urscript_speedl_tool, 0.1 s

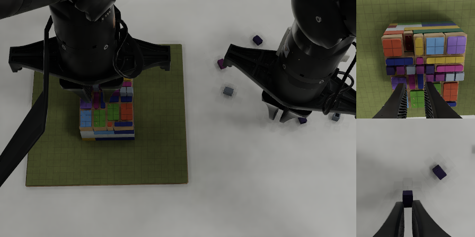R 152 634 300, -2 100 0, 91 2 -41, 6. L -67 609 309, 0 100 -2, 100 0 3, 14. Camera 680, 4 91 41, 100 -4 0

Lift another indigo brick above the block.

speedl(in_tool([0.000, 0.000, 0.000, 0.00, 0.00, 0.00]), a=5) # right
rq_move(251) # right
speedl(in_tool([0.004, 0.000, 0.017, 0.00, 0.00, 0.00]), a=5) # left
rq_move(220) # left
